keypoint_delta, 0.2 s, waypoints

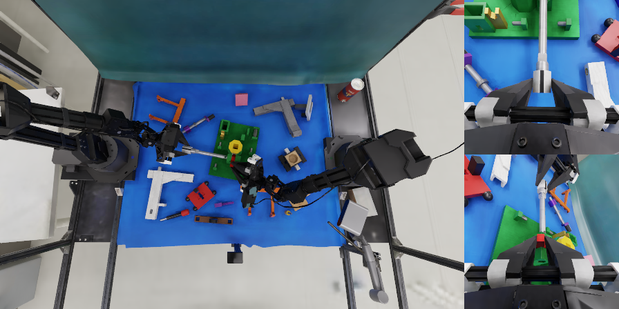R 22 727 111, -79 34 51, 14 -71 69, 12. L -162 748 178, 65 75 -11, -18 2 -98, 28. Camera 801, 2 98 21, 100 -2 0

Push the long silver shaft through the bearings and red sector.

R500500499501492510499508494 L508503499505497525495499471
